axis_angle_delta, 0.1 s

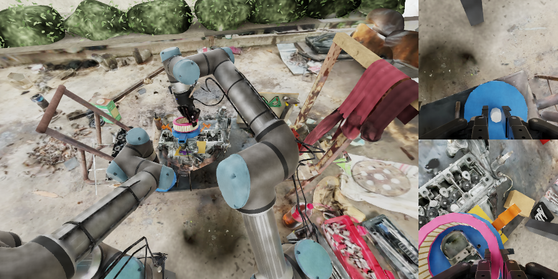R 551 64 325, -21 -17 -96, -68 -68 27, 15. L 406 263 119, 0 0 -100, 34 94 0, 21. Camera -43 26 924, 63 -4 -77, -8 -100 -2

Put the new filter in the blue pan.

right position: -0.3 0.0 -0.5; rotation: 0.66 -0.65 -0.38 0.3; gripper: 0.0
left rotation: -0.29 0.61 0.74 0.1; gripper: 2.0
